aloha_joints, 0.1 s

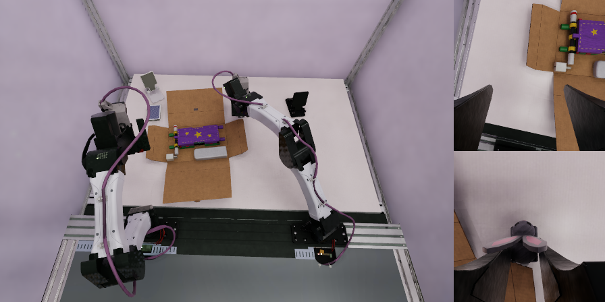R joints 35 141 124 -36 26 23, 520 -20 58, 70 -5 -72, 2 -100 9, 30. L joints 13 48 58 -50 1 -1, 235 357 230, 76 17 -63, 22 -98 1, 86. Camera -187 29 930, 49 1 -87, 3 -100 0
[0.226, 0.836, 1.014, -0.864, 0.020, -0.009, 0.99, 0.603, 2.462, 2.156, -0.622, 0.447, 0.398, 0.34]

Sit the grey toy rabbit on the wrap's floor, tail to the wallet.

[0.226, 0.836, 1.014, -0.864, 0.020, -0.009, 1.00, 0.615, 2.300, 2.061, -0.689, 0.288, 0.179, 0.00]
